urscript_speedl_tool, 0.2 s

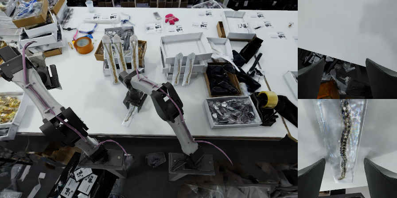R -96 866 447, 0 100 -2, 93 0 -36, 64. L -446 608 417, -14 86 49, 96 -1 29, 70. Camera 878, 0 86 51, 100 0 0

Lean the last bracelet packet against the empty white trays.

speedl(in_tool([0.003, -0.001, -0.002, 0.00, 0.00, 0.00]), a=5) # right
rq_move(68) # right
speedl(in_tool([0.000, 0.000, 0.000, 0.00, 0.00, 0.00]), a=5) # left
rq_move(51) # left
